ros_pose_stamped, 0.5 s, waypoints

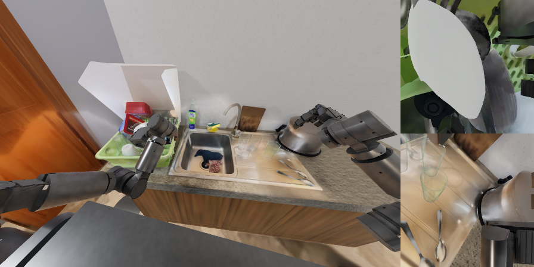R 651 -427 291, 46 33 -82, -38 91 16, 117, tips -60 -31 151, -99 -164 147, -74 -184 143, -6 -90 63. L 533 439 127, 45 -29 -85, -26 86 -44, 96, tips -62 62 142, -80 167 130, -60 195 128, -11 105 33. Base. Head 12 36. Camera 52 14 599, 79 17 -59, 21 -98 0
right_pose: {position: {x: 0.6510, y: -0.4268, z: 0.2908}, orientation: {x: -0.163, y: 0.941, z: 0.129, w: 0.268}}
right_gripper: {position: 0.1169}
right_thumb: {thumb_x: -0.0596, thumb_y: -0.0314, thumb_z: 0.1512}
right_index: {index_x: -0.0988, index_y: -0.1639, index_z: 0.1467}
right_middle: {middle_x: -0.0744, middle_y: -0.1840, middle_z: 0.1433}
right_ring: {ring_x: -0.0057, ring_y: -0.0900, ring_z: 0.0635}
left_pose: {position: {x: 0.5333, y: 0.4386, z: 0.1273}, orientation: {x: -0.180, y: 0.943, z: -0.194, w: 0.199}}
left_gripper: {position: 0.0960}
left_thumb: {thumb_x: -0.0617, thumb_y: 0.0618, thumb_z: 0.1423}
left_index: {index_x: -0.0798, index_y: 0.1666, index_z: 0.1303}
left_middle: {middle_x: -0.0595, middle_y: 0.1955, middle_z: 0.1279}
left_ring: {ring_x: -0.0108, ring_y: 0.1046, ring_z: 0.0328}
base: {forward: 0.0000, left: 0.0000, turn_left: 0.000}
head: {pan: 0.209, tilt: 0.629}

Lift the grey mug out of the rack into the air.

right_pose: {position: {x: 0.6510, y: -0.4270, z: 0.2908}, orientation: {x: -0.163, y: 0.941, z: 0.128, w: 0.268}}
right_gripper: {position: 0.1176}
right_thumb: {thumb_x: -0.0594, thumb_y: -0.0323, thumb_z: 0.1510}
right_index: {index_x: -0.0983, index_y: -0.1632, index_z: 0.1468}
right_middle: {middle_x: -0.0740, middle_y: -0.1833, middle_z: 0.1434}
right_ring: {ring_x: -0.0057, ring_y: -0.0901, ring_z: 0.0639}
left_pose: {position: {x: 0.5344, y: 0.4423, z: 0.0958}, orientation: {x: -0.179, y: 0.944, z: -0.194, w: 0.198}}
left_gripper: {position: 0.0977}
left_thumb: {thumb_x: -0.0616, thumb_y: 0.0619, thumb_z: 0.1422}
left_index: {index_x: -0.0797, index_y: 0.1664, index_z: 0.1303}
left_middle: {middle_x: -0.0594, middle_y: 0.1952, middle_z: 0.1280}
left_ring: {ring_x: -0.0110, ring_y: 0.1047, ring_z: 0.0323}
base: {forward: 0.0000, left: -0.0001, turn_left: 0.002}
head: {pan: 0.207, tilt: 0.628}
